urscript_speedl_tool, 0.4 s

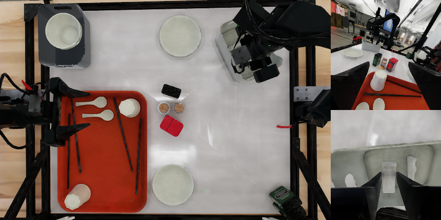R 248 646 170, 1 100 -1, -35 1 93, 28. L -226 527 2, 99 8 10, 11 -30 -95, 79. Camera 697, -3 100 0, 100 3 0

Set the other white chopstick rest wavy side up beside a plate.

speedl(in_tool([0.065, -0.079, -0.134, 0.00, -0.02, -0.77]), a=5) # right
rq_move(255) # right
speedl(in_tool([0.000, 0.000, 0.000, 0.00, 0.00, 0.00]), a=5) # left
rq_move(0) # left
